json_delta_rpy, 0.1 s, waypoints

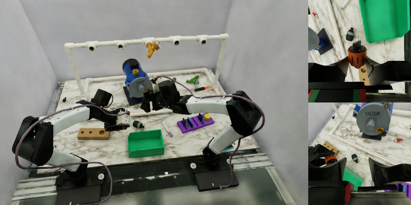R 291 -43 182, 74 52 -41, 49 -85 -20, 73. L 227 118 114, 18 -62 -76, -91 20 -37, 53. Camera -425 22 886, 71 -9 -70, -12 -99 0

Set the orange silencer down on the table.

{"right": {"position": {"x": 1.3, "y": 0.6, "z": 2.2}, "rotation": {"roll": 0.2, "pitch": -0.5, "yaw": 0.4}, "grip": 0.86}, "left": {"position": {"x": -65.1, "y": 43.4, "z": -25.0}, "rotation": {"roll": 16.9, "pitch": 15.5, "yaw": 7.7}, "grip": 0.13}}
